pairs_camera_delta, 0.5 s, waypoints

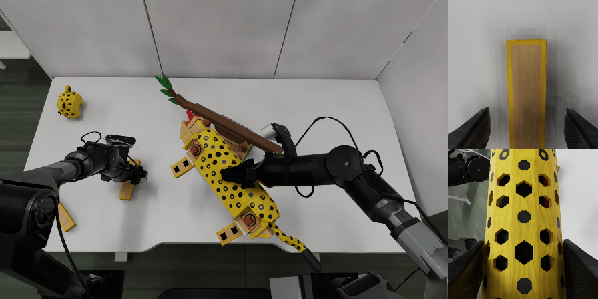R 25 50 617, -86 9 50, 51 2 86, 62. L -285 81 872, -2 31 95, 99 12 -2, 60. Camera 856, 2 -43 -90

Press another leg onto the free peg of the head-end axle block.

R: position x=+1 y=-4 z=+1 rotation rx=+1.4 ry=+0.2 rz=+0.5 grip=-41 | L: position x=-6 y=+13 z=+13 rotation rx=-1.4 ry=-0.4 rz=+0.2 grip=-45
